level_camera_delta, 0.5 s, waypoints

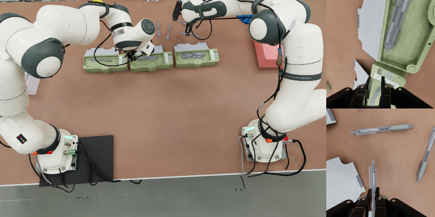R 151 1043 883, -1 100 0, 27 0 96, 10. L -208 1006 711, -41 88 24, 26 37 -89, 22. Camera 1105, 0 94 35, 100 0 0

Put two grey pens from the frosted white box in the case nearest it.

R506473346500463500490 L305477476507468483543
